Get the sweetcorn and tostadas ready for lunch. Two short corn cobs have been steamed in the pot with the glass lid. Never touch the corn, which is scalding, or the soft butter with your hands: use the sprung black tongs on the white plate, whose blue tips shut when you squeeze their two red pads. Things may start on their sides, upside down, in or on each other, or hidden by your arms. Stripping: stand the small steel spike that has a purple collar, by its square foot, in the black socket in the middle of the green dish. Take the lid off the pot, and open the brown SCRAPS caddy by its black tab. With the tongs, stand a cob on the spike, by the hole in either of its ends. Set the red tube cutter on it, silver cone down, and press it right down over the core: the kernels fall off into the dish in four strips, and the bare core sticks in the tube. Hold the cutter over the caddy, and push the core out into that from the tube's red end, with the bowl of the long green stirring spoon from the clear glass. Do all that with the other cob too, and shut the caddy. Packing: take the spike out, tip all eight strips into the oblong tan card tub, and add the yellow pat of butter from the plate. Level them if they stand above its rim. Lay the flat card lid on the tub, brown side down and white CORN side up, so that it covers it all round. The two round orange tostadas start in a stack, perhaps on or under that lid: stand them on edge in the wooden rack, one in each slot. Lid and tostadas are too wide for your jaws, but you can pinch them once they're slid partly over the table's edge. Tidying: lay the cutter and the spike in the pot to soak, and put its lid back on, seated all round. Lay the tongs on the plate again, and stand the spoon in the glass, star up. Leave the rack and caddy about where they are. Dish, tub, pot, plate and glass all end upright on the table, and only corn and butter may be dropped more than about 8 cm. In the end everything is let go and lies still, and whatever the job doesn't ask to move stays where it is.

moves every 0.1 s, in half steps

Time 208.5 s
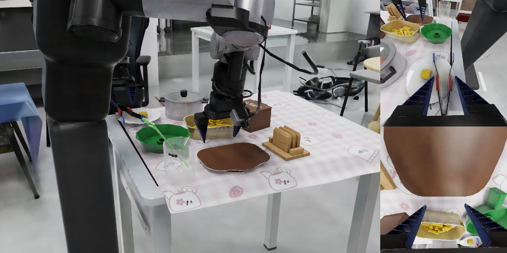C522 R518617513495599514408501462099e523516441 L439610572533556424411491455056e376520605

hold
R499506502
R498514501
R501522498
R501526496
R501520496
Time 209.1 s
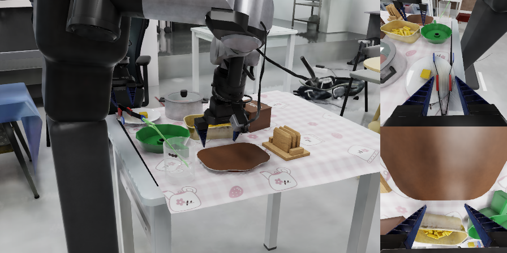C522 R518622513494599514408500462099e523518442 L439610572533556424411491455056e376520605

R501514496
R501506498
hold
R504500493
R507500488
